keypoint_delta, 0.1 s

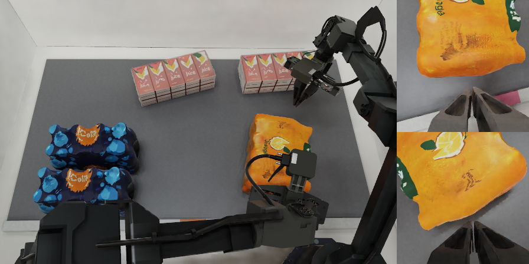R 276 702 415, -27 85 -45, -72 13 68, 0. L 196 678 163, 13 87 48, 96 1 -26, 0. Camera 852, 1 91 42, 100 -1 0

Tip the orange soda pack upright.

R477502517527504497518499484 L500500500
